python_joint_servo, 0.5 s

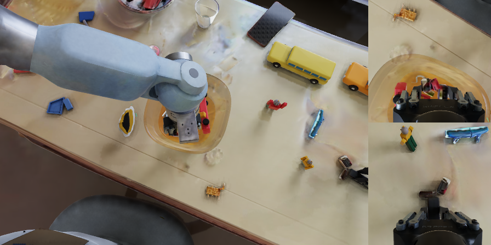R joints -144 -30 45 41 65 29 -56, 407 -644 19, 9 24 -97, 94 -33 0, 23. L joints 142 91 -90 -82 -20 8 61, 392 -120 69, -6 -3 -100, -37 93 -1, 51. Camera 205 -155 869, 26 4 -96, 24 -97 2
right.servo_j([-2.509, -0.528, 0.784, 0.712, 1.132, 0.515, -0.983])
right.gripper.move(0.023)
left.servo_j([2.483, 1.586, -1.578, -1.424, -0.345, 0.134, 1.056])
left.gripper.move(0.051)

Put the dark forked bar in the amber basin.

right.servo_j([-2.244, -0.446, 0.778, 0.849, 0.974, 0.401, -1.067])
right.gripper.move(0.009)
left.servo_j([2.596, 1.569, -1.628, -1.388, -0.239, 0.149, 1.083])
left.gripper.move(0.066)
